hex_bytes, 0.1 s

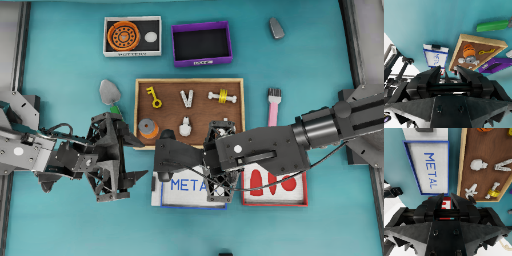R 53 594 40, -1 100 -1, 4 1 100, 19. L -108 543 47, 46 89 2, -16 5 99, 47. Camera 673, 0 98 20, 100 0 0

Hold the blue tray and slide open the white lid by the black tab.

7FC80080A7FF7F77FDB7C8207AC83B8227F48543E1
